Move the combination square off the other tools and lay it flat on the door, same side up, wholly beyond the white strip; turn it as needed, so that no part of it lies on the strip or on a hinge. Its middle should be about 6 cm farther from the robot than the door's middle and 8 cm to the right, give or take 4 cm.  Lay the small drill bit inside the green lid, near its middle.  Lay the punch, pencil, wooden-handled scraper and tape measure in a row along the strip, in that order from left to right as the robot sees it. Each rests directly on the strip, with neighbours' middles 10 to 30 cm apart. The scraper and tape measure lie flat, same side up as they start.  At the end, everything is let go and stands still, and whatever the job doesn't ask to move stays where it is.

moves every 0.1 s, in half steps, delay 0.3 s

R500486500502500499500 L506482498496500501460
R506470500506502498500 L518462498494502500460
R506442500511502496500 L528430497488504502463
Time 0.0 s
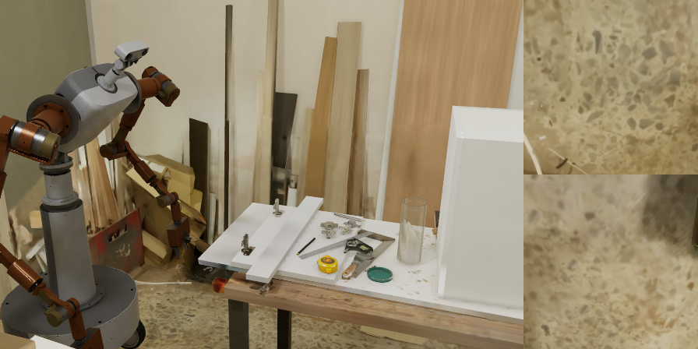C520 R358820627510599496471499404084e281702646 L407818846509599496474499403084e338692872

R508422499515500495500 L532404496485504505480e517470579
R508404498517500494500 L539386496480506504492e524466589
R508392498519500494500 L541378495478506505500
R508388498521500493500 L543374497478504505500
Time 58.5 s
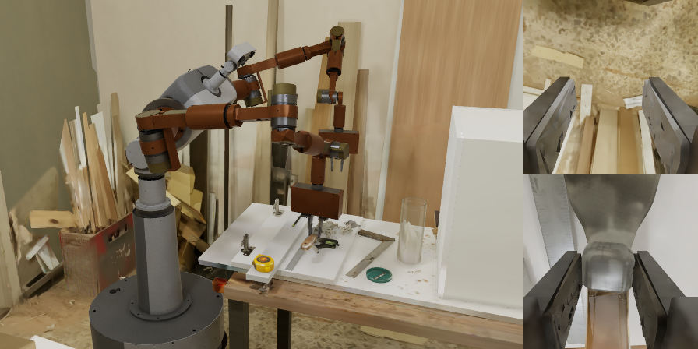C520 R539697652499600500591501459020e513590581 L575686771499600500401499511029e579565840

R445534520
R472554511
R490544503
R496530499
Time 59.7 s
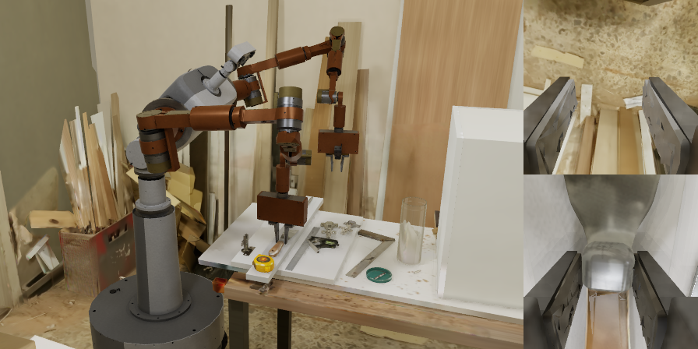C520 R516708660500600500593500464026e516593587 L575686771499600500401499511029e580565840

R505442490
R508424479500504500500
R519430448500512500500
R527446420500516500500
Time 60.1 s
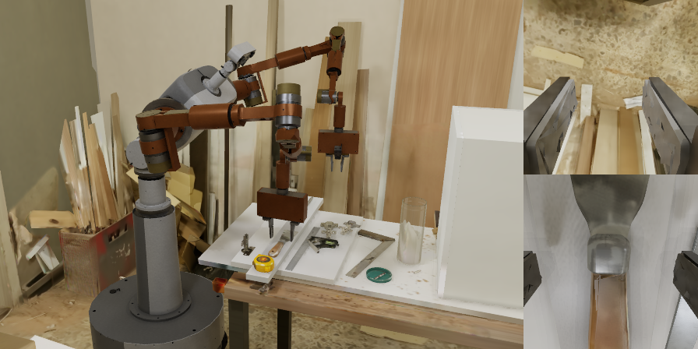C520 R516703660499600500593501464060e515590585 L575686771499600500401499511029e579565840

R534464401500520500500
R536474394500522500500
R534482401500522500500
R530484415500518500500
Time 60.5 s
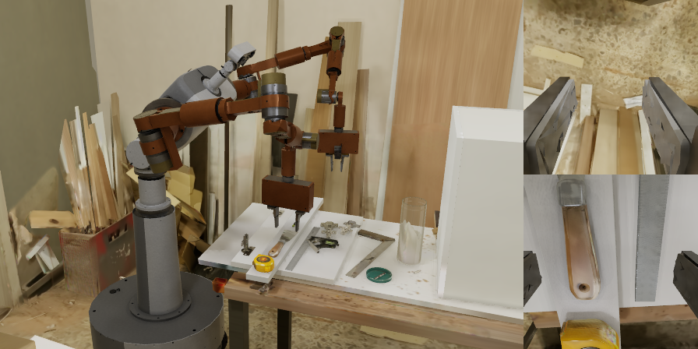C520 R521690648499600500590501457060e506582574 L575686771499600500401499510029e579565840

R518488440500512500500
R513492460500510500500
R507496481
R503498495
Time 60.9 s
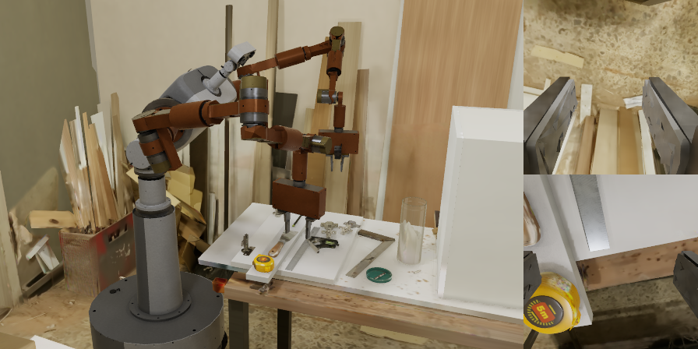C520 R527686629499600500583501445060e494582560 L575686771499600500401499511029e579565840

hold
hold
hold
hold
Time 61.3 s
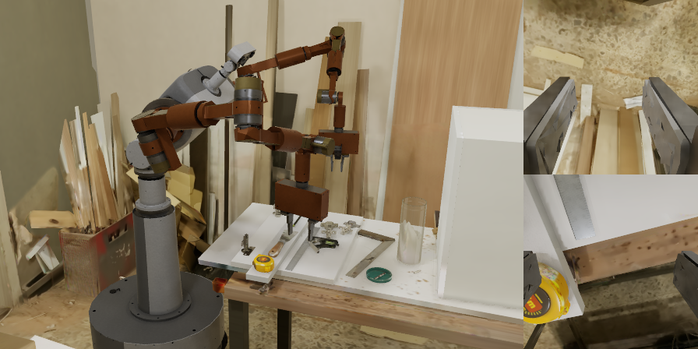C520 R528685625499600500581501442060e491582557 L575686771499600500401499511029e580565840

hold
hold
hold
hold
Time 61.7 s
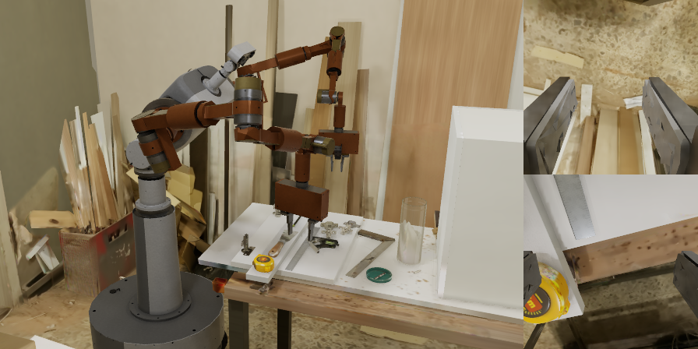C520 R528685625499600500581501442060e491582557 L575686771499600500401499511029e580565840

hold
hold
hold
hold
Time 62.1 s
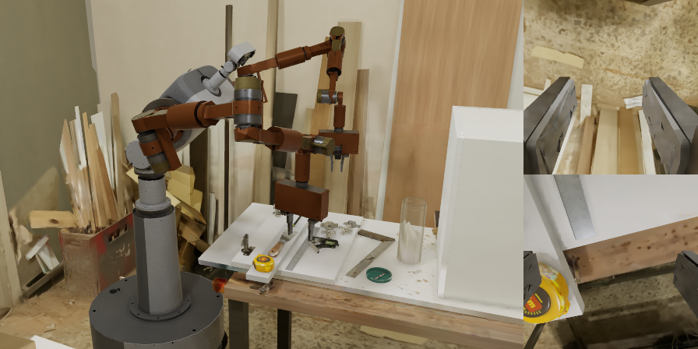C520 R528685625499600500581501442060e491582557 L575686771499600500401499511029e580565840

done
